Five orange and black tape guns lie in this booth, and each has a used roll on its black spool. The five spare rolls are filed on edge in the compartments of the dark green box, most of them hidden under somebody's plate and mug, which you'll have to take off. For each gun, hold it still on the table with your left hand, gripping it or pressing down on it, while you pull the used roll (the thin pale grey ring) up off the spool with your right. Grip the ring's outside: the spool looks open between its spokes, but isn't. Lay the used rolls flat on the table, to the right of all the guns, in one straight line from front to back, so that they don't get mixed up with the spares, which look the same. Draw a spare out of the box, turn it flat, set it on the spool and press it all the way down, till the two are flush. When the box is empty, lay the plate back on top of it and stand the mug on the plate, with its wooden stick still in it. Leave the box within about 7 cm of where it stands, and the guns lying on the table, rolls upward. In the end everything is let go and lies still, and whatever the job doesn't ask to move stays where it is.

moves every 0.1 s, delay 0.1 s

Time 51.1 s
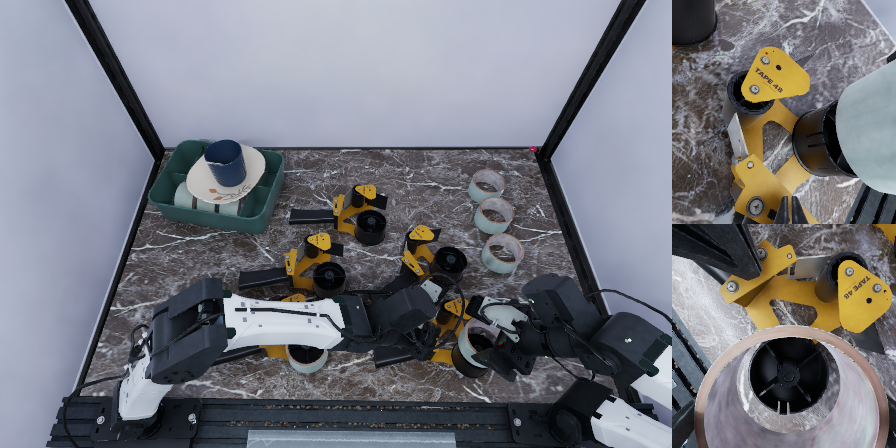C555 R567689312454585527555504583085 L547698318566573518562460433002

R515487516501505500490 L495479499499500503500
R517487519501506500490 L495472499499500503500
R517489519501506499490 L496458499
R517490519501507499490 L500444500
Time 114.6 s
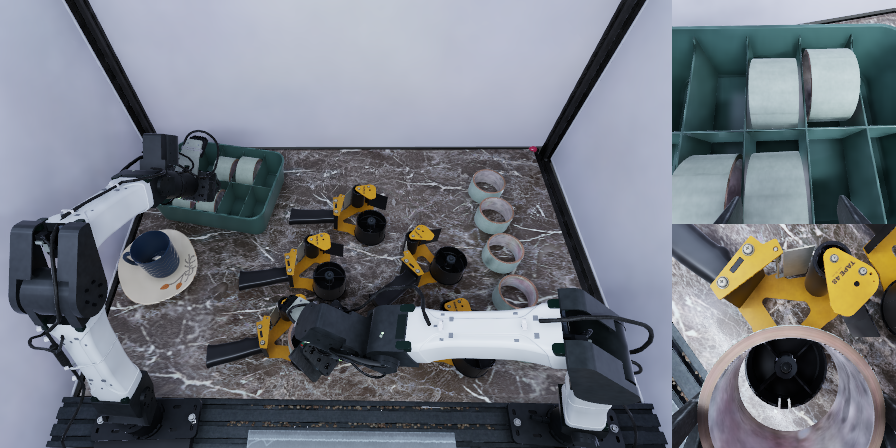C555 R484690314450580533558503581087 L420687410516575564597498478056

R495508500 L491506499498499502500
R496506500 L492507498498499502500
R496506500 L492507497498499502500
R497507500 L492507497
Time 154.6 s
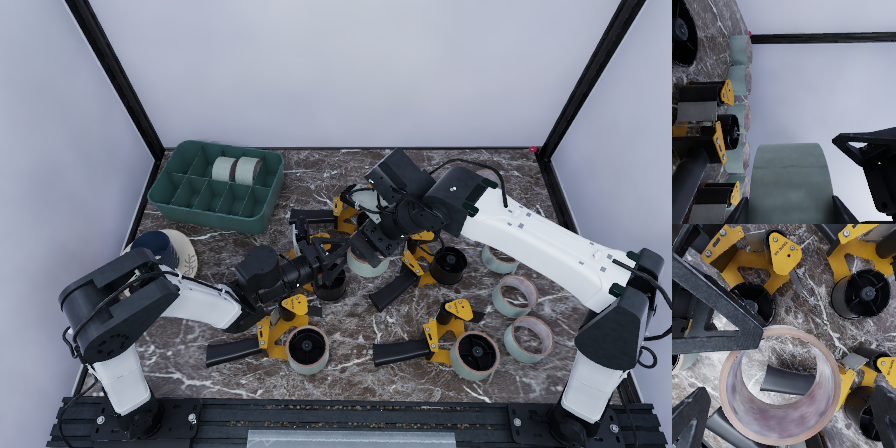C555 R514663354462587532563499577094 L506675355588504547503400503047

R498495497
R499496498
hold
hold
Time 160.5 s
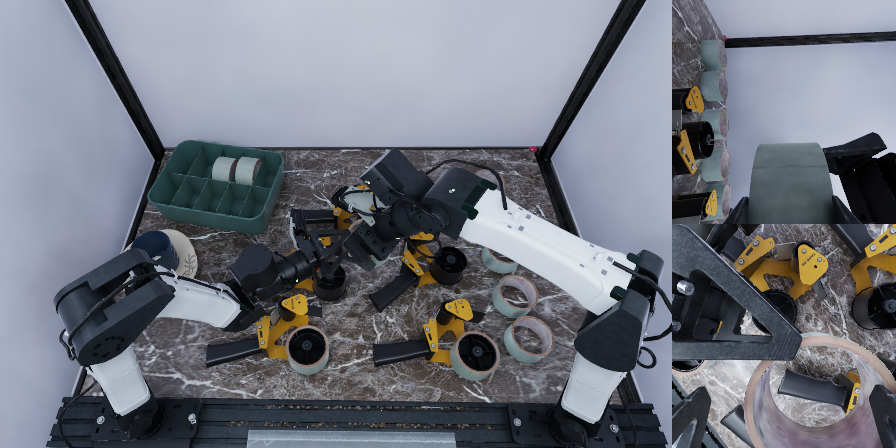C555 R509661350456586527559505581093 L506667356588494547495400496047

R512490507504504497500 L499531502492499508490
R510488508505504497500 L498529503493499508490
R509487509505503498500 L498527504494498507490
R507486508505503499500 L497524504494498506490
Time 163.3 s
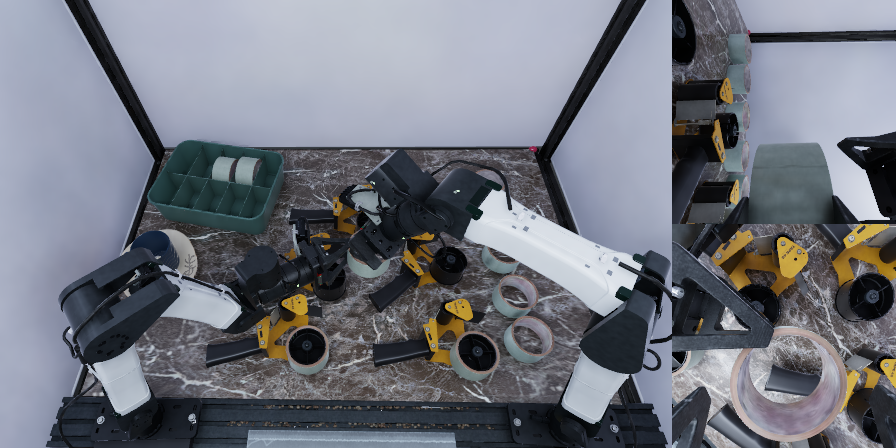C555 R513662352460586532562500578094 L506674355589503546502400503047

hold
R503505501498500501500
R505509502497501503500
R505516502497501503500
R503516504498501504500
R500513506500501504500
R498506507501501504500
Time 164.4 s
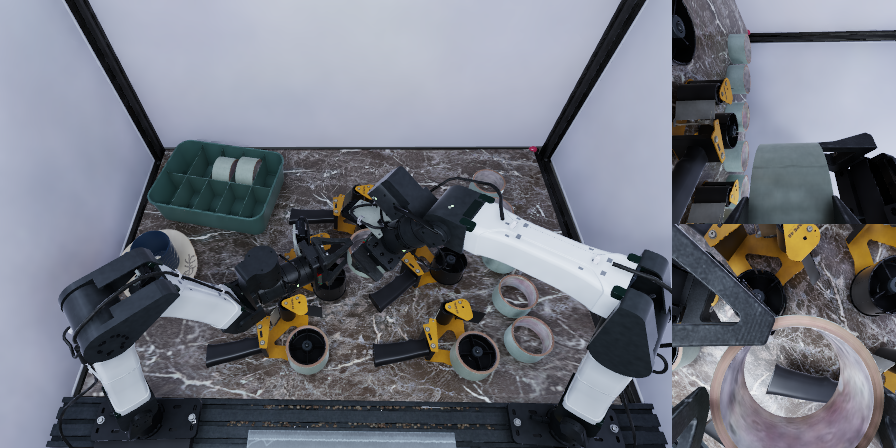C555 R514671351459587528561503579094 L506674355589503546502400503047

R500505506
R500505505
R500503505
R501500505
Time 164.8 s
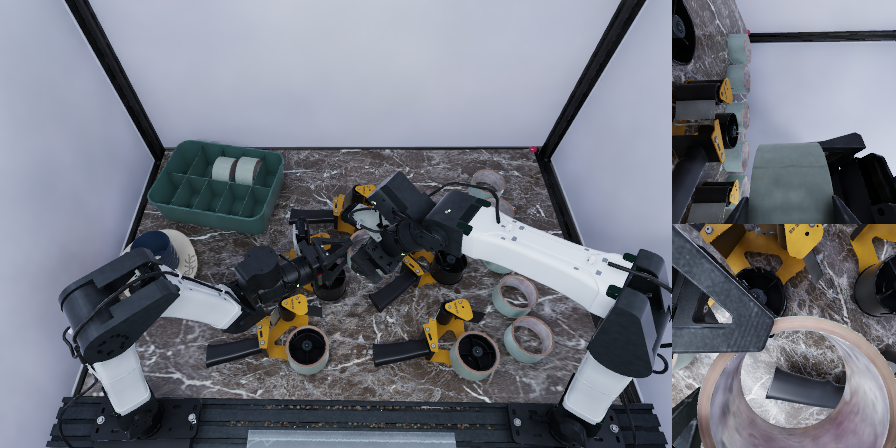C555 R514674351459587528561504579094 L506674355589503546502400503047

R501497506
R501496506
R501496505
R501496505
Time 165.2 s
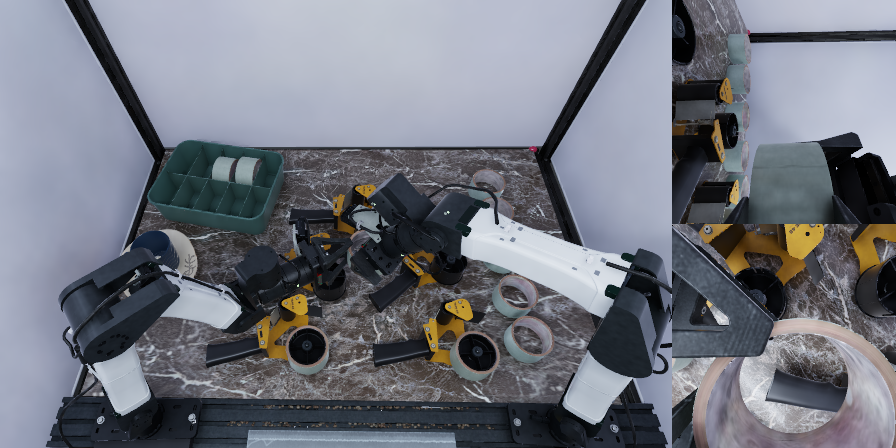C555 R513675351458586528561504579094 L506674355589503546502400503047

R501497504
R502497503
R501498502
R500500500500501500474
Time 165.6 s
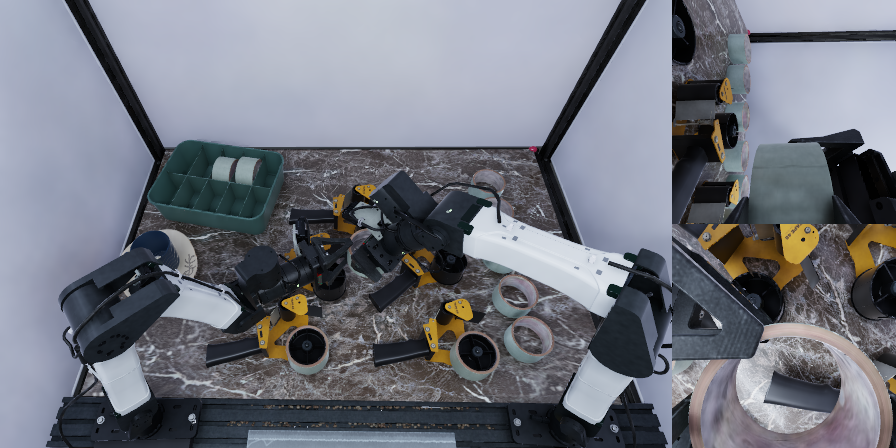C555 R514674352457586529562504579094 L506674355589503546502400503047

R500502499500500499474
R500502500500501499482
R501502501500501499482
R501502501500501499482
R501502501
R501502501
R501502501
R501502501
R501502501
R501502501
R501501501
R501502501
R501502501
R501502501
R501501501
R502501501
R501501501
hold
hold
R501501501
R501501501
R501501501
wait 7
L500500500500500500521
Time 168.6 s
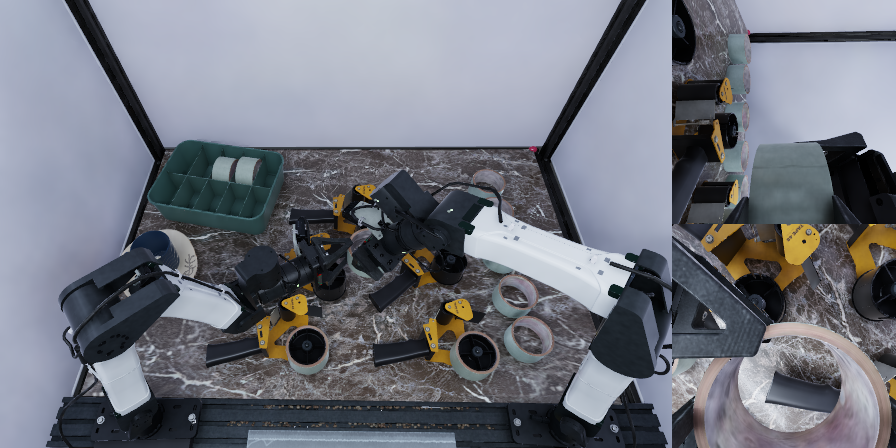C555 R514673352457585529562505579087 L506674355589503546502400503047

L500500500500500500521
L498500499501500500518
R495498497499496502490 L497500498
R493495495499495504490 L484500492
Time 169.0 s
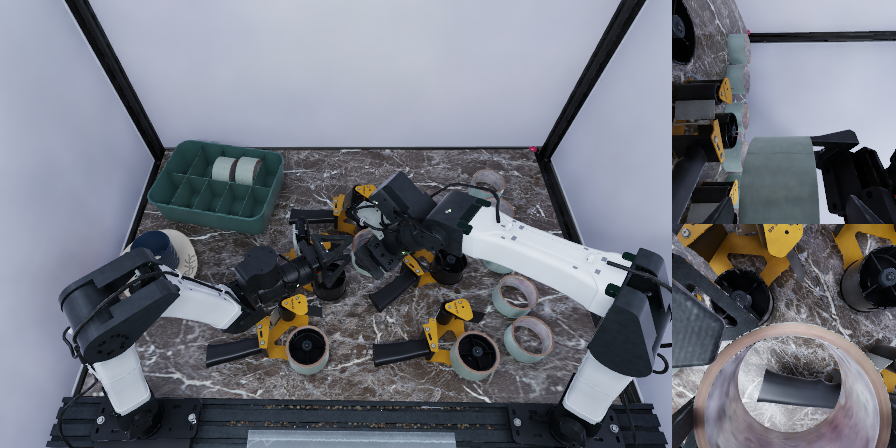C555 R516675353462587532566501575087 L506674355589503546502400503067

R492495495499495504490 L472501486
R493495496500495504490 L464499496502500507500
R494495497500496503490 L463491509504500511500
R495495499501497503490 L469490523506501517500
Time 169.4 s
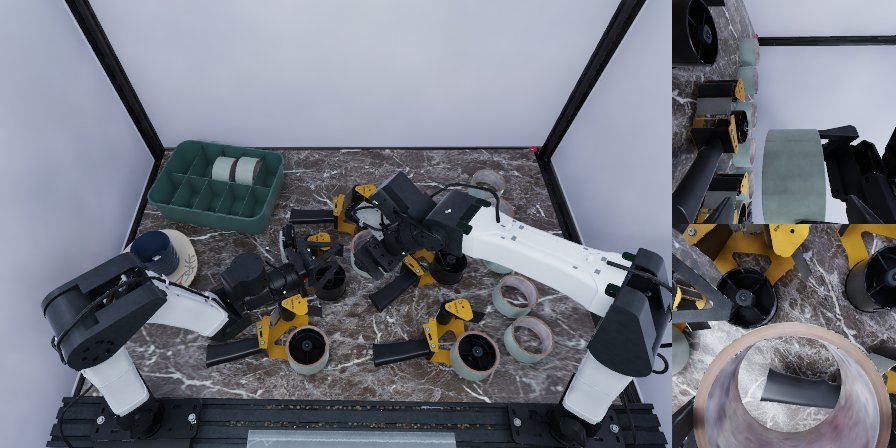C555 R515675352460587530565503576087 L498675354587505548504400503067

R496495500501498502490 L473503527504503523500
R498496501 L479512528502504527500
R499496501 L480516528501505529500
R500496502 L478517526501505529500
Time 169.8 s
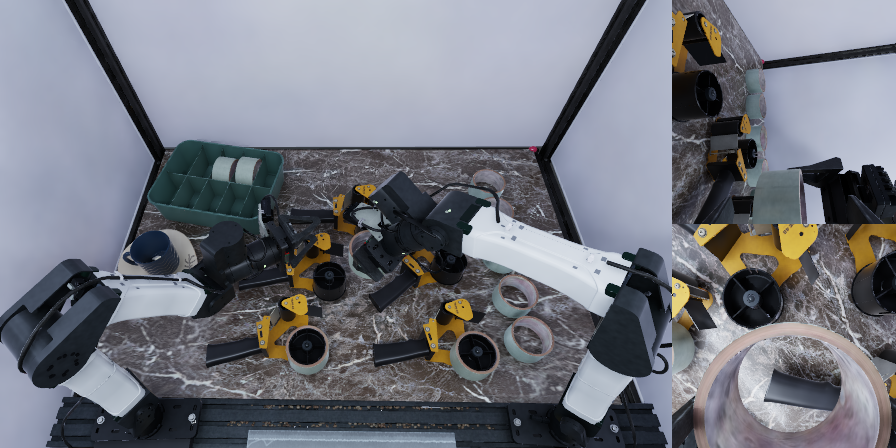C555 R514675352458586529563504578087 L488670365584514552519402496067

R500497501 L477515525501506529500
R500497501 L476514525501506529500
R500497500 L476514525501506529500
R500498501 L475516525501505528500
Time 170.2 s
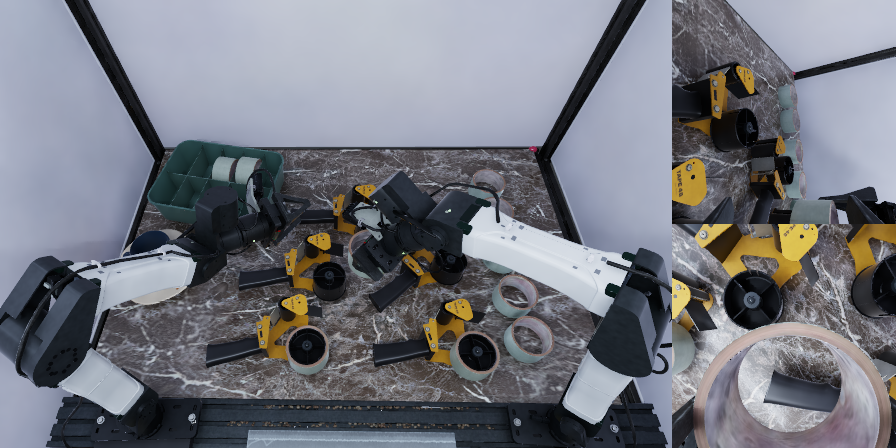C555 R514675352458586529562504578087 L481669377579531554541409492067

R501498501 L475522525499505528500
R501498501 L474528525498505528500
R500497500 L473528526498504528500
R500498500 L472526526498504527489
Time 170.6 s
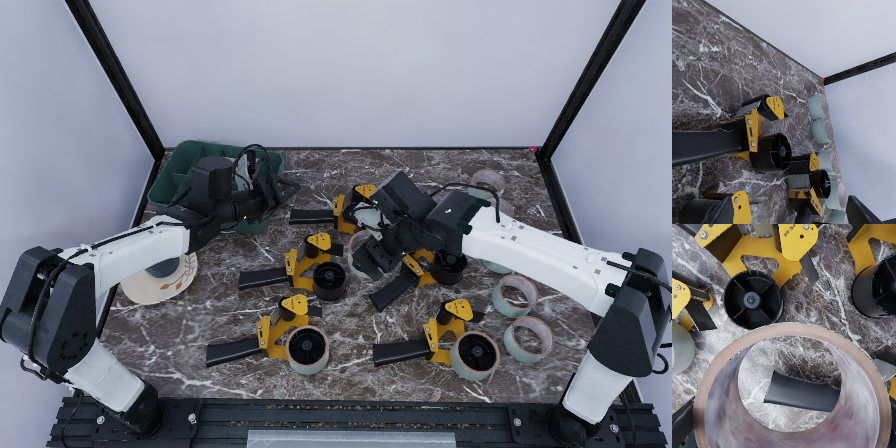C555 R514675352458586529562504578087 L474669388571544555560421487067

R500498500 L471524527499503527489
R501498501 L470524528499502526492
R501498500 L469525528499502526500
R500498500 L468526528499502525500
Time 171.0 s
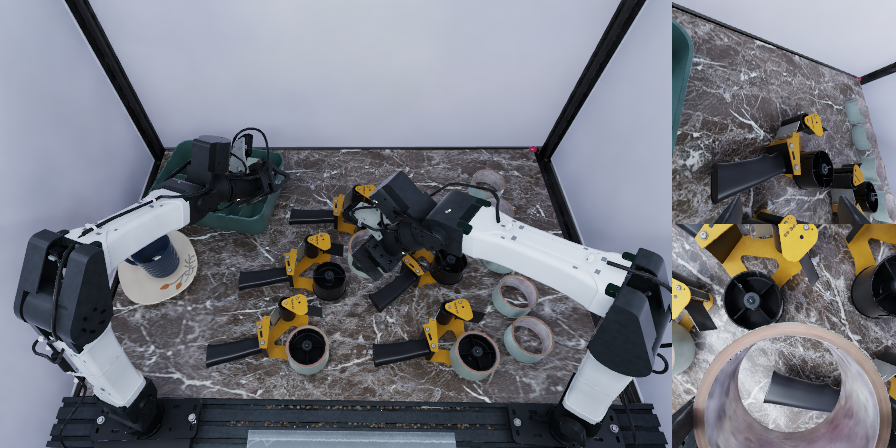C555 R514675352458586529562504578087 L466672399560556556575436484056

L468525528499502525500
L468525528499502525500
L469525528499502524500
R487506500501494502490 L469525527499502524500
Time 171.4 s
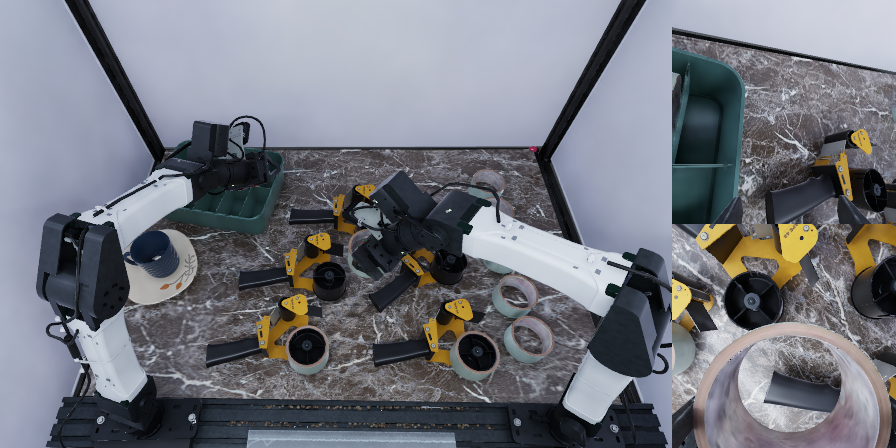C555 R514674352458586529562504578087 L459676410548565559586453483056

R474512500503488504490 L468526527499501523500
R462520501504483505490 L467526527499501523500
R454529501504480505490 L468524528499501523500
R463532498501483502490 L476520517498502517500
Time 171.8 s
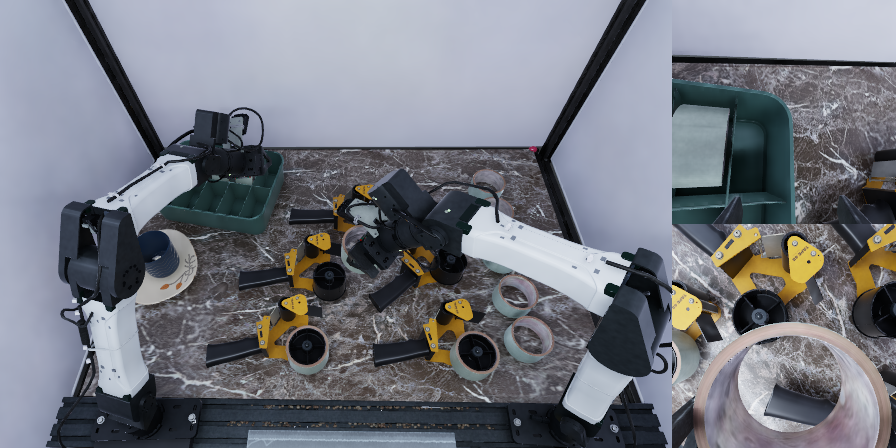C555 R509673354451582530557504582087 L451680421535571562594470481056

R465534495501484502490 L477518515498501516500
R468530494501485502490 L479518512497501515500
R468529494501485503490 L480516516498501515500
R475529493500488501490 L483515510497501512500
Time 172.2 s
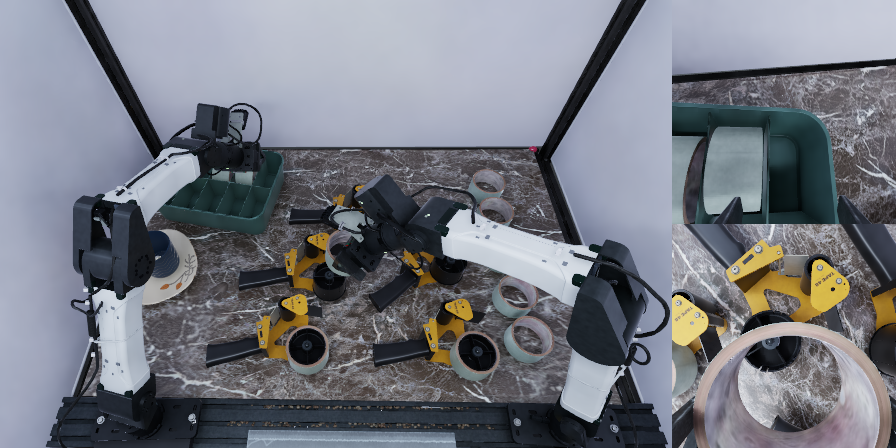C555 R502679355446580526547503588087 L446683428526573563596483480056

R481531492499491500490 L483517506496501511500
R486528492499493500490 L485515504496501509500
R489530491499494499490 L486512506497501509500
R492536490497495497490 L487513505497501508500
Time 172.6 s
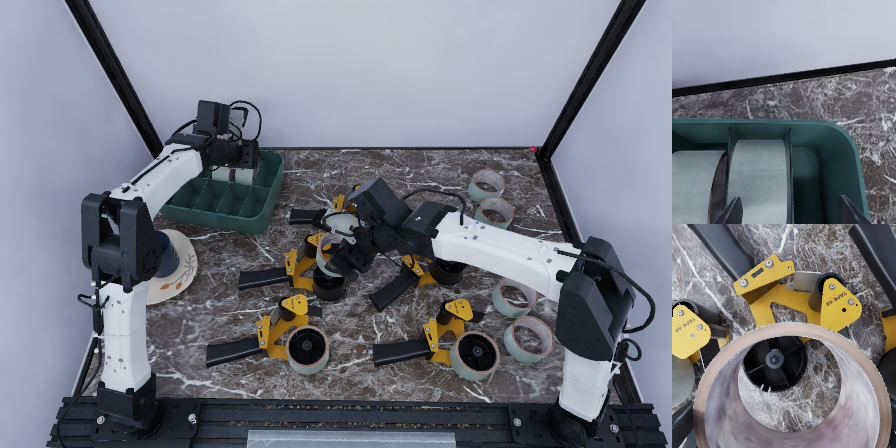C555 R497681356442577525542502591087 L443685432520574564597491480056

R495541488496495496490 L488513504496500508500
R495543487496495495490 L489513503496500507500
R496543487496495496490 L489513503496500507500
R496540487496495496490 L488513502496500507500
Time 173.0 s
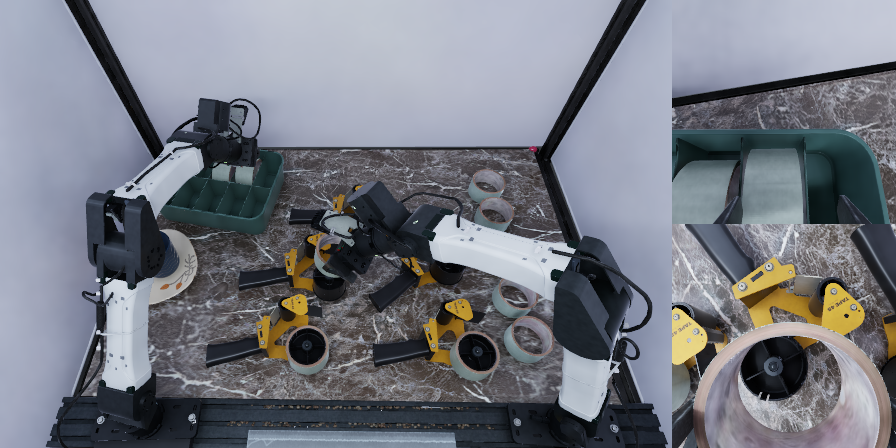C555 R497683356441576525541502591087 L441685435517574565598495480056

R496537487496495496490 L490512501496500505500
R496534488496496496490 L491511499496500504500
R497532488496496496490 L493511497496501503500
R498532487495496495490 L494510496496501503500
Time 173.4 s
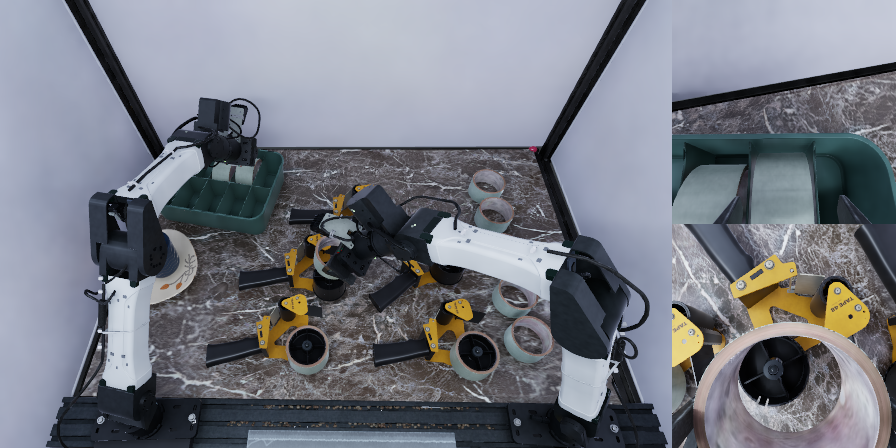C555 R496685357440576525540501591087 L440686436515574565598498480056

R498532486495496495490 L495510496496501503500
R499532486495496495490 L495510496496501503500
R499530487495496495490 L495509497496500502500
R500519491497497497490 L496507497497500502500
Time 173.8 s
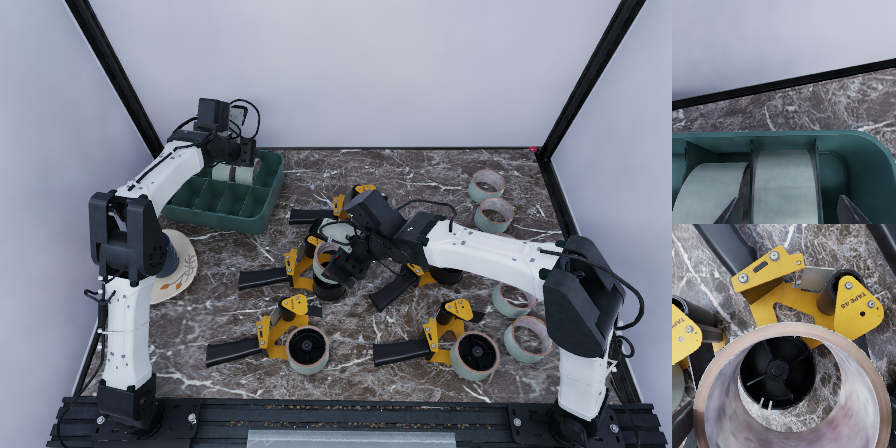C555 R496690355441578522539503592087 L439687435514575564598499479056

R499505497 L498503499
R500497500
R499494501
R500495501 L501498501
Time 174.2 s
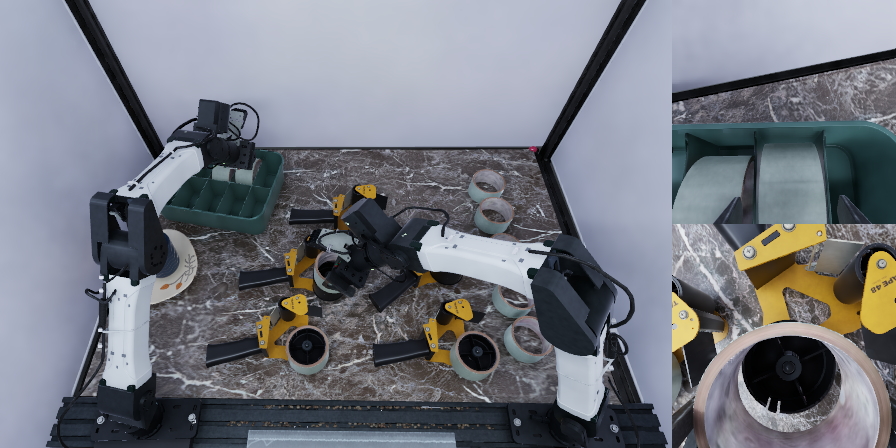C555 R496694353443580519537504593087 L438689435513577562598500479056

R500495501
R500496501
R501496501
R501496501
R501496501
R501496501
R501496501
R500496501
R501496501
R500496501
R500496501
R501497501
hold
